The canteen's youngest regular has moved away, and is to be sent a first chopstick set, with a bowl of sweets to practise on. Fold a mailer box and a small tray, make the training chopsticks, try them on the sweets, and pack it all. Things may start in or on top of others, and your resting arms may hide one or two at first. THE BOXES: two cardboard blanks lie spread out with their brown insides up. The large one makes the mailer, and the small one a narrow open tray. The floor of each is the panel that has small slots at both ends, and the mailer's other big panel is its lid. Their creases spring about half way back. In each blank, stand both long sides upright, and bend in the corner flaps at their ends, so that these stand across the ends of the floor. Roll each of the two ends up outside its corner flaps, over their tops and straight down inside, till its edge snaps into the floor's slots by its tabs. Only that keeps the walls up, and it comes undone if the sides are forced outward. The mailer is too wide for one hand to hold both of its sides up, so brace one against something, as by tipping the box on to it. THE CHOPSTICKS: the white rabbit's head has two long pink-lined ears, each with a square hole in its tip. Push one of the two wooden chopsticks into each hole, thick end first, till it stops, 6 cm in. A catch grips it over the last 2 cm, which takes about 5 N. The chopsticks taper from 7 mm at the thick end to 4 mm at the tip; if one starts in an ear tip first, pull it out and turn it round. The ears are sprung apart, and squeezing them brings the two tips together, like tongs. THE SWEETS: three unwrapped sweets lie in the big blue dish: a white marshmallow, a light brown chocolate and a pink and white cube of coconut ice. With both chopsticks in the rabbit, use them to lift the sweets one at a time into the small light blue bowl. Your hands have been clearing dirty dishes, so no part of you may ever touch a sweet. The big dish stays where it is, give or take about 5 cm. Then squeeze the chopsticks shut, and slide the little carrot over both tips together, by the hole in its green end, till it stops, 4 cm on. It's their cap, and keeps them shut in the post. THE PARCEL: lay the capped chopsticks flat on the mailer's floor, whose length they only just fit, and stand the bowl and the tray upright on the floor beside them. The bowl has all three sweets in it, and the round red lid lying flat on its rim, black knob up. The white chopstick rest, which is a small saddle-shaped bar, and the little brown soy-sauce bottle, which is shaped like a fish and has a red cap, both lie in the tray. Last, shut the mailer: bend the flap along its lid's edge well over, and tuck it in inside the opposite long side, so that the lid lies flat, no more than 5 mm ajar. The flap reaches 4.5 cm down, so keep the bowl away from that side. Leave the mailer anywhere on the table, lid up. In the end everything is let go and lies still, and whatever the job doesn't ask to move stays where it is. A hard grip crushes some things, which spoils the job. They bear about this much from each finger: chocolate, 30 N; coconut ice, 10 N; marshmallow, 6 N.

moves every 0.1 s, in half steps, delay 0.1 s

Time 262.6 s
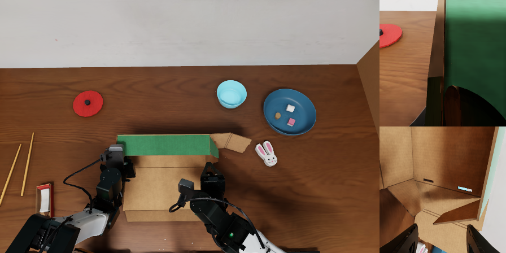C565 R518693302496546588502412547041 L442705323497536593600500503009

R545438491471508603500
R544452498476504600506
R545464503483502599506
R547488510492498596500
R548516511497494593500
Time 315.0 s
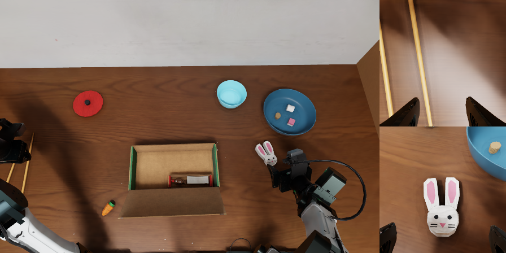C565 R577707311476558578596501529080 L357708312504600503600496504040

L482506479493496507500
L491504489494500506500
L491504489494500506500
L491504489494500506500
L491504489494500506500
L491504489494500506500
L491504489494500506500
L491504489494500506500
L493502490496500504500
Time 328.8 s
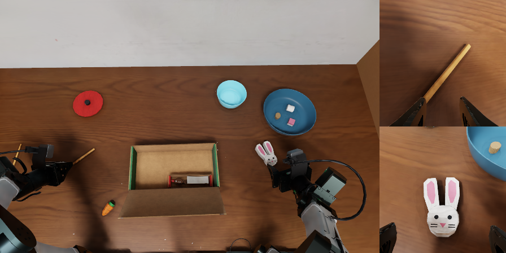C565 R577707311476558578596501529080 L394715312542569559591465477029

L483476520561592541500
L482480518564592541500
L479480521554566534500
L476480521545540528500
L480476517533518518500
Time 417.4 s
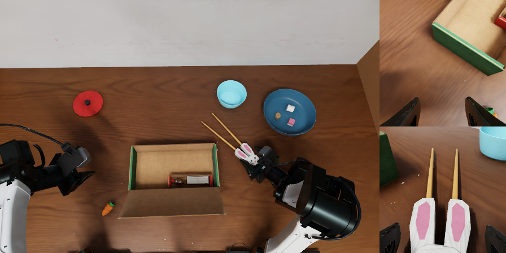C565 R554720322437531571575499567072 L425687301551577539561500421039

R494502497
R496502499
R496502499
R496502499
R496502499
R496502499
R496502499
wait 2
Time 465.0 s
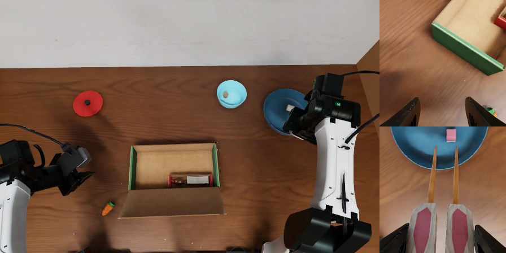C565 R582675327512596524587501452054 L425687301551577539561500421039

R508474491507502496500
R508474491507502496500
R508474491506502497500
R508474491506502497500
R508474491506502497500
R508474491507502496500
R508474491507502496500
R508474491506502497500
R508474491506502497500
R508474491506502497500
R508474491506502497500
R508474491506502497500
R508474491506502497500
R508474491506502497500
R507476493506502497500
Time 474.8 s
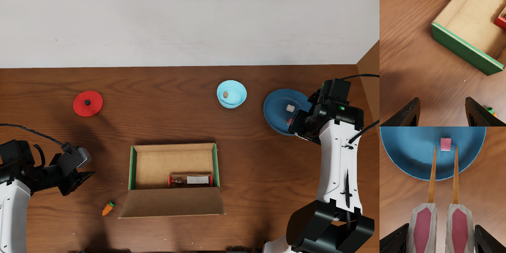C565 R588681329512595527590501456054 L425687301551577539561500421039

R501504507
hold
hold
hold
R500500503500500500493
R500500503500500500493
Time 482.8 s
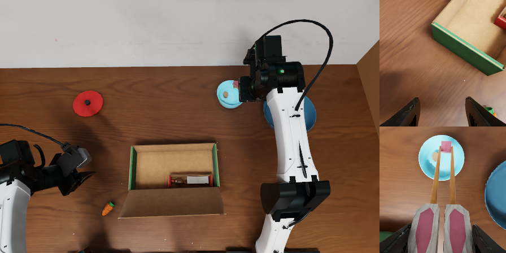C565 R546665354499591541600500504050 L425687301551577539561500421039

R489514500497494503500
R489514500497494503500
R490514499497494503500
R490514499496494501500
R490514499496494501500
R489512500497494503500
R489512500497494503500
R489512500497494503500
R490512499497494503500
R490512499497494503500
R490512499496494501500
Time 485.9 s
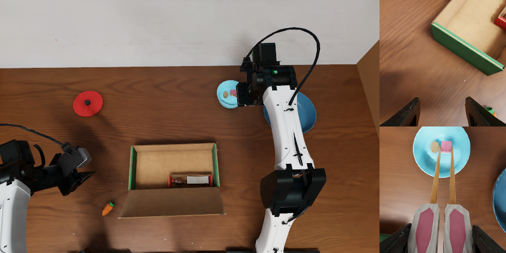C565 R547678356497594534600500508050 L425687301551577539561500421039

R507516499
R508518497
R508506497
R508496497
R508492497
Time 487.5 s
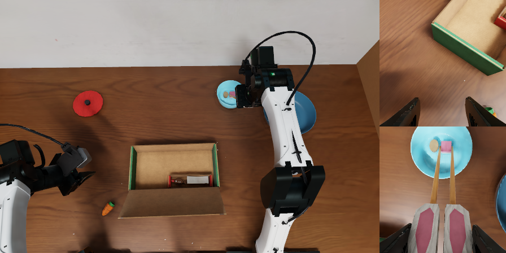C565 R547682357497594534600501508050 L425687301551577539561500421039

R507488499
R507488499
R507488499
R507488499
R507488499
R507488499
R507488499
R504488499
R504488499
R504488499
R504488499
R507482496
R510474496
R508474497
R504474499
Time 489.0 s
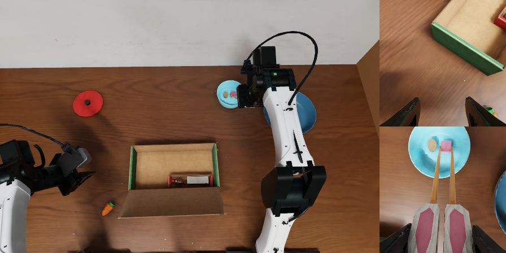C565 R548682357496594533600501507050 L425687301551577539561500421039

R503474500506502500500
R501474501506502500500
R499480501
R497486503
R497488503504500499500
R497490500
R497490497
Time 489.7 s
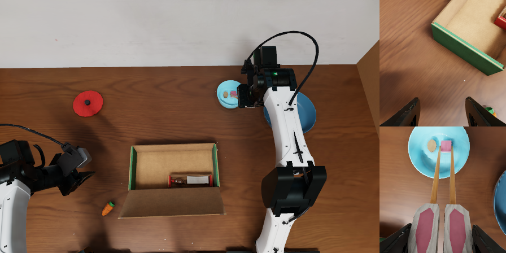C565 R548682357496594534600501507050 L425687301551577539561500421039

R497490497
R496490499
R496488499
R499490499
R499488499
R499488499
R499488499
R499488499
R499488499
R499490499
R499490499
R500490500
R500494500
R500494500
R500494500
R500494500
R500494500
R500494500
R500494500
R500494500
R500494500
R500496500
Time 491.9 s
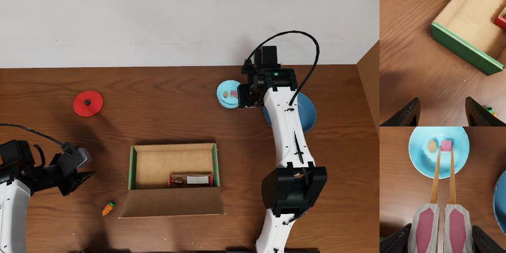C565 R548681357496594534600501507050 L425687301551577539561500421039

hold
hold
hold
hold
R500500500500500500504
hold
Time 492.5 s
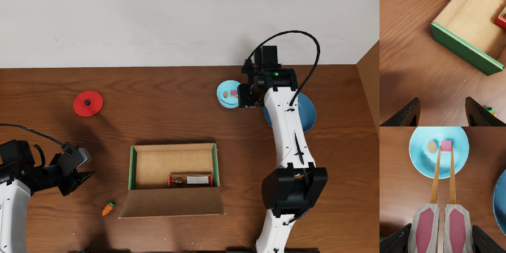C565 R548680357496594534600501507051 L425687301551577539561500421039

hold
hold
hold
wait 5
R500486500
R500472500
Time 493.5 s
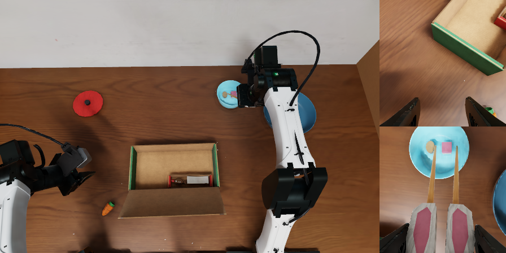C565 R548681357496594534600501507054 L425687301551577539561500421039

R500444497506500500500
R500426500513500501500
R517420489510508501500
R534406480510516501500
R566412473510532501500
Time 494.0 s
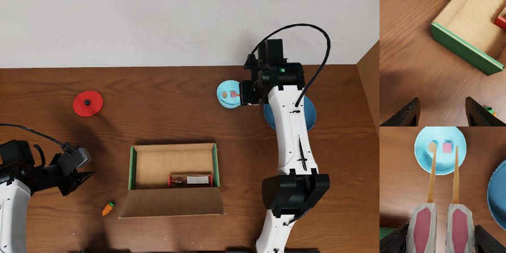C565 R549670353496594535600501507054 L425687301551577539561500421039

R599426466507546501500
R620462456501556501500
R623488456500560500500
R616524452497560500500
R610554452494558500500
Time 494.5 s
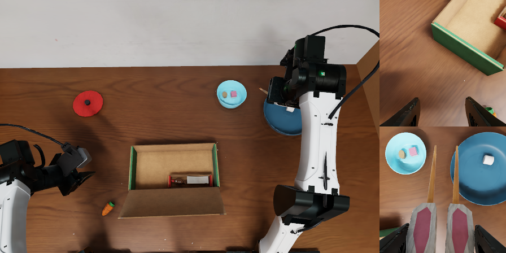C565 R568659345507592538597502477054 L425687301551577539561500421039

R590576457492548500500
R572584464490538501500
R542572477493524501500
R523558486496514501500
R511534491497508500500
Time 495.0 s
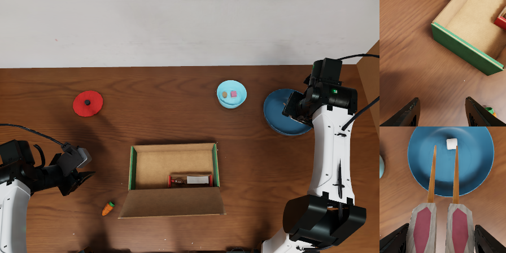C565 R583672339515593533589502454054 L425687301551577539561500421039

R508516494
R510506496
R508506497
R508506497
R508506497
R508508497
R508508497
R508508497
R508508497
R508508497
R508508497
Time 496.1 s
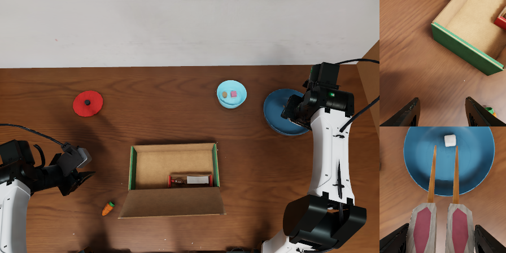C565 R583674338516593532588502452054 L425687301551577539561500421039

R507506499
R504504499
R503504500
R503504500
R503504500
R503504500
R503504500
R503504500
R501504501
R501504501
R500504500
R500504500
R500504500
R508508497500492500500
R518514493501486499500
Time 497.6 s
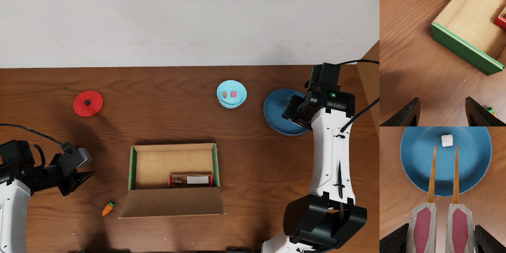C565 R584675338517593532587501451054 L425687301551577539561500421039

R521516487501478499500
R517512486504472499500
R506510491504474499500
R497512494503478500500
R490512499501484501500
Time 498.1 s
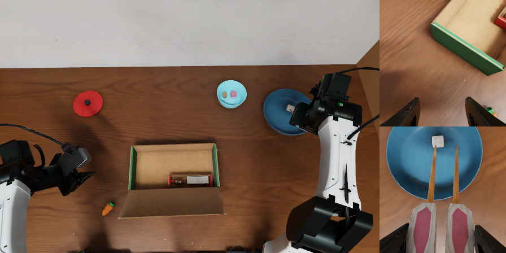C565 R590679336517592535590500457054 L425687301551577539561500421039

R489514500500488503500
R490512501500490503500
R492512503503492503500
R493512501503492503500
R492508500500492503500
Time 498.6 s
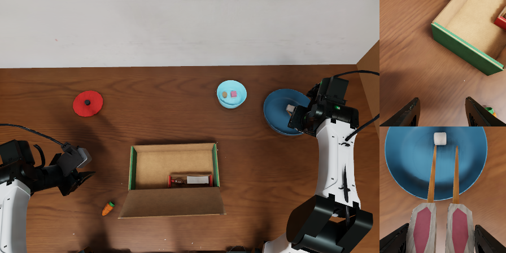C565 R590683336516592535592500460054 L425687301551577539561500421039

R492500500501492501500
R492496503503494503500
R490496501503494503500
R490494501503494503500
R492494503503494503500
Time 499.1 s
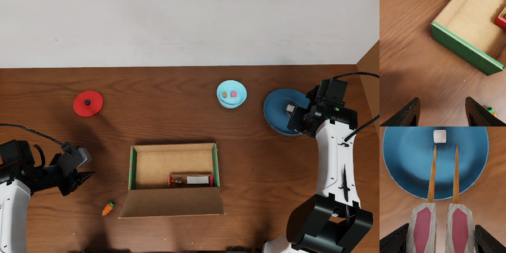C565 R590684335516592535592500460054 L425687301551577539561499421039

R492494503503494503500
R492494503503494503500
R492494503501494501500
R492494503501494501500
R492494503503494503500
R492494503503494503500
R492494503503494503500
R492494503501494501500
R492494503501494501500
R492494503503494503500
R492494503503494503500
R492494503503494503500
R492494503501494501500
R492494503501494501500
R492494503503494503500
R492494503503494503500
R492494503503494503500
R492494503501494501500
R492494503501494501500
R489492503503494503500
R486490506503494503500
R489492503503494503500
R492494503501494501500
R492494503501494501500
R492494503501494501500
R492494503503494503500
R492494503503494503500
R492494503501494501500
R493494501501494501500
R493494501501494501500
R494494503
R493494501
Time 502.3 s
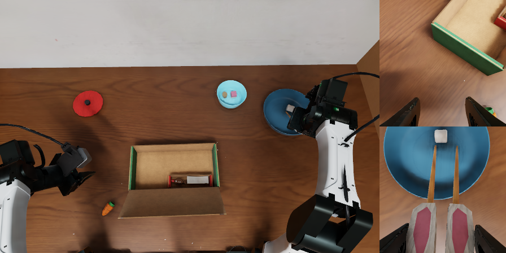C565 R590684335515592535592500461054 L425687301551577539561499421039

R494494503
R494494503
R494494503
R494494503
R493494501
R494494503
R496494501
R496494501
R496494501
R499494501
R499494501
R497494500
R499494501
R499494501
R497494500
R499494501
R496492501
R496490501
R497492503
R499494501
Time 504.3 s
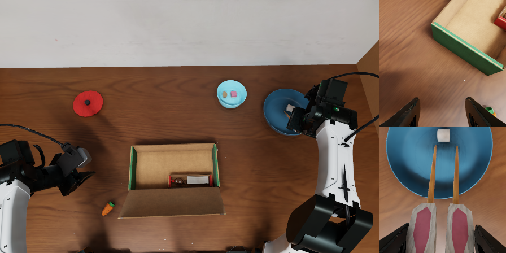C565 R589684335514593535593500462054 L425687301551577539561499421039

R499494501
R497494503
R497494503
R497494503
R499494501
R499494501
R499494501
R499494501
R499496501
R499496501
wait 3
R497498503
R494498506
R496498504
R497498506
R499498504
R499498504
R499498504
R497498506
R497498506
R499498504
R499498504
R499498504
R499498504
R499498504
R499498504
R499498504
R499498504
hold
hold
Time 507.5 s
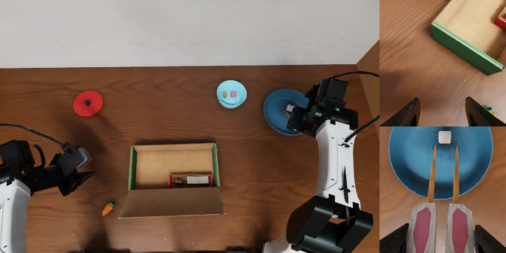C565 R589683336514592536593501463054 L425687301551577539561499421039

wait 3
R503504506
R506506514
R506508517
R506518517
R504526513
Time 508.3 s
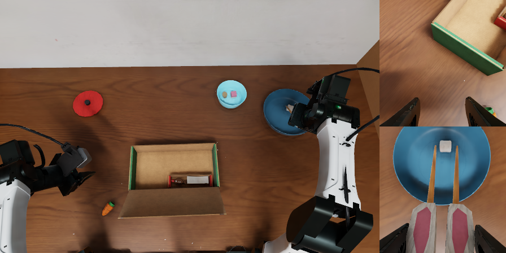C565 R590680338515591539593501463054 L425687301551577539561499421039

R504528513494500503500
R506526514
R504524513
R504522510
R503520506
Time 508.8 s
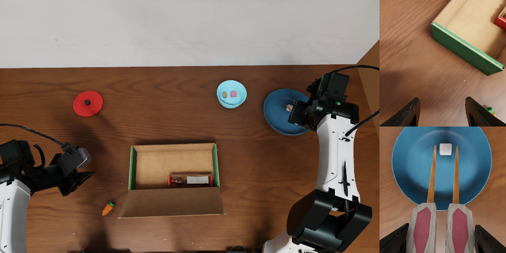C565 R590681340514591538593501463054 L425687301551577539561499421039

R501520504
R501520501
R501522501
R501522501
R501522501
R501522501
R501522501
R501518501
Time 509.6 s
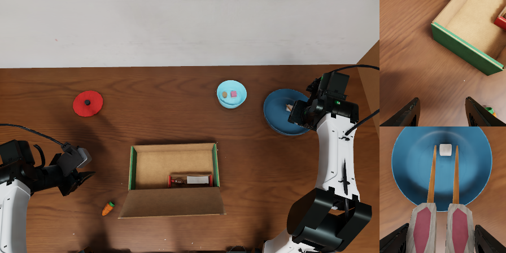C565 R590682341514591538593501463054 L425687301551577539561499421039

R501512501
R500504500
hold
hold
R500502500500500500493
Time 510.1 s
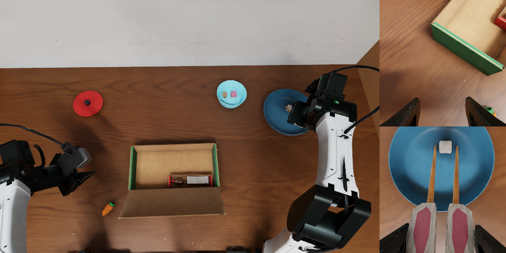C565 R591684341514592536593501463054 L425687301551577539561499421039

R500502500500500500493
R500502500500500500495
hold
hold
hold
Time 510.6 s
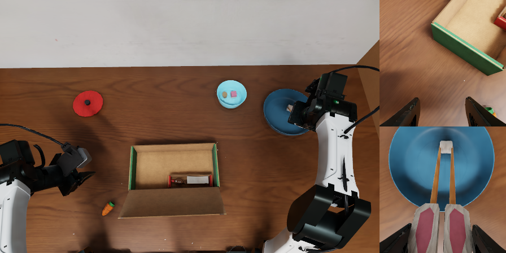C565 R591684341514592537593501463050 L425687301551577539561499421039

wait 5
R500494500
R500486500
R501474501
R501464504
R500450506
R497442503
R486442509
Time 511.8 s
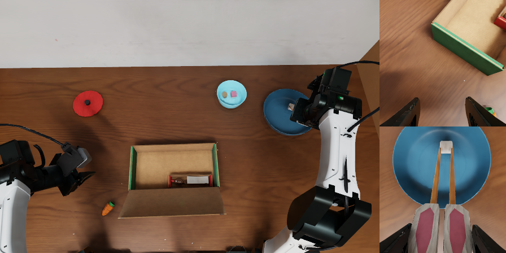C565 R590678341513593535593501463050 L425687301551577539561499421039

R477446514
R469452517
R466454517
R480468511
R496482504
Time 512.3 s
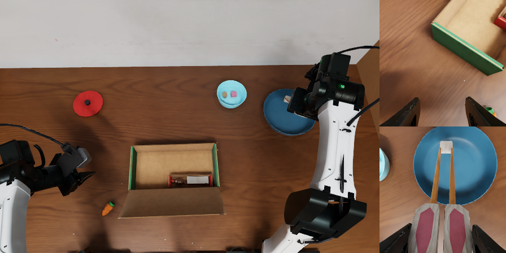C565 R584669343511592537594502465050 L425687301551577539561499421039

R507494499
R510496496
R508496497
R508496497
R508494497
R507494496
R508494497
R508494497
R507494496
R508494497
R508494497
R508494497
R508494497
R508494497
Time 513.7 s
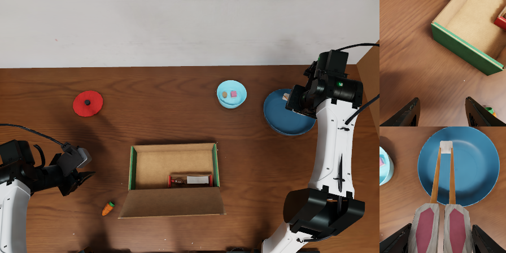C565 R583668344512592537593503464050 L425687301551577539561499421039

R507494496
R506496497
R504498499
hold
hold
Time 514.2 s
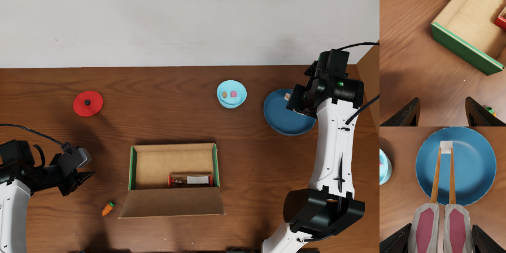C565 R584667344513592537593502463050 L425687301551577539561499421039

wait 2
R472500506500492500500
R441500514500482500500
R442500513499482501500
R432500517497476500500
R428500519497472500500
R441500517500476500500
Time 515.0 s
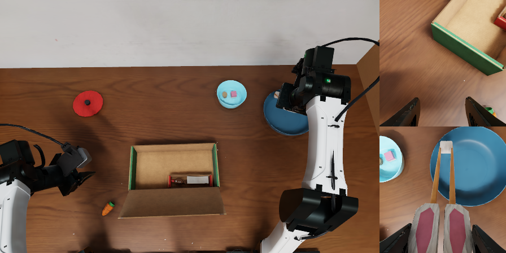C565 R574667346510592537596501471050 L425687301551577539561499421039

R431500516500472500500
R425500519499470501500
R436500516499474501500
R432502517499474501500
R436502513499474501500
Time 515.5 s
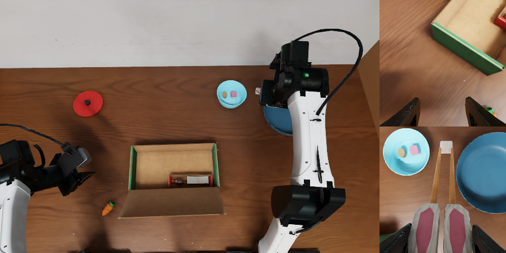C565 R562667350505593537599500486050 L425687301551577539561499421039

R435500514500474503500
R452500509500480503500
R460500509500482503500
R465500507499484501500
R462500507499482501500
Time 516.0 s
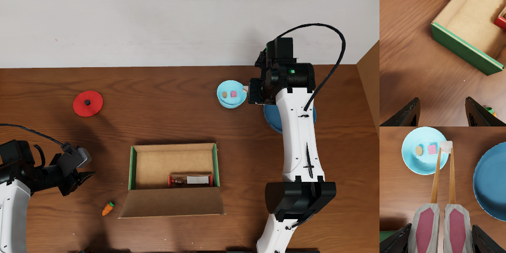C565 R553667352502593537600500495050 L425687301551577539561499421039

R460502506500482503500
R466502506500484503500
R467500504500486503500
R470502504500486503500
R469502503499486501500
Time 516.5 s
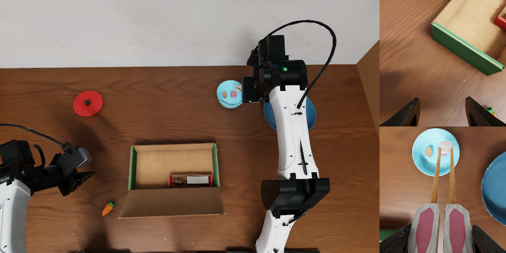C565 R549667353500593537600500501050 L425687301551577539561499421039

R472502503499488501500
R479502501500490503500
R486502500500492503500
R489502500500492503500
R489502500500492503500
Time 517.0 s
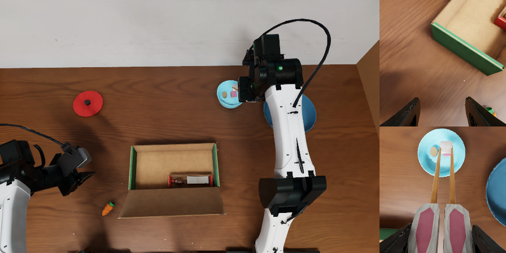C565 R546667354499593537600500504050 L425687301551577539561499421039

R489502500500492503500
R489502500500492503500
R489502500500492503500
R490502499500494503500
R493502499
R496502499
R497502497
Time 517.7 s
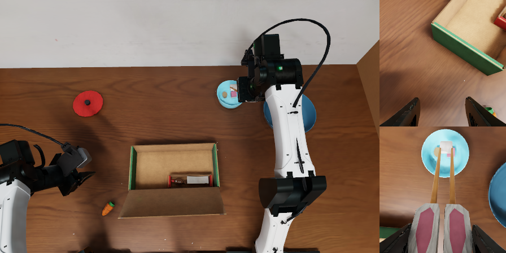C565 R545667354497593537600501507050 L425687301551577539561499421039

R497502497
R497502497
hold
R497502497
hold
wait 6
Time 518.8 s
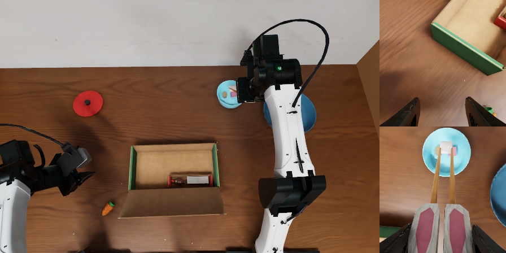C565 R545667354497593536600501507050 L425687301551577539561499421039

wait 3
R503504489
R506510477499500499500
R506510466
R507498467500502500500
R507498482
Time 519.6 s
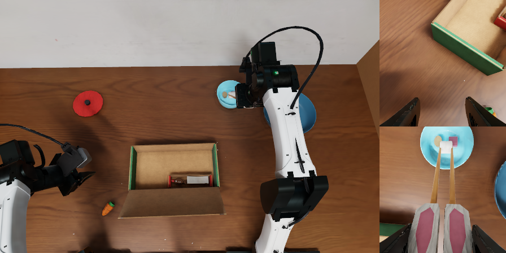C565 R545673351497594533600501507050 L425687301551577539561499421039

R506504494500500500500
R506504500
R506506503497500500500
R506512506496502499500
R504516507493502499500
R506518508493502499500
